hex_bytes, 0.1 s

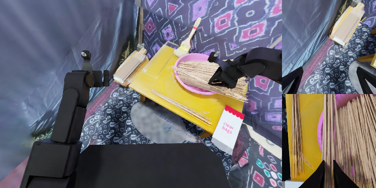R 302 436 312, -30 93 20, 54 0 84, 14. L -206 463 358, -1 75 66, 100 0 1, 99. Base. Camera 805, 0 86 50, 100 0 0

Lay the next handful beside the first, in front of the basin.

7FD7A48467C781C82EE60800800800800800800000800800800
